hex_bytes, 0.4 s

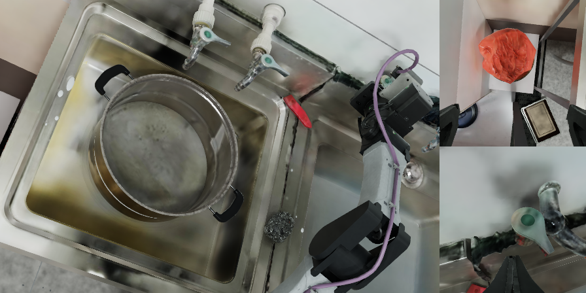R 836 847 530, 43 51 74, 86 1 -51, 0. L -104 746 369, 8 89 45, 99 -1 -16, 90. Camera 1207, 45 83 33, 88 -47 0

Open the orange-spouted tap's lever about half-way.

82589F844800800800FFB800800800800800800000
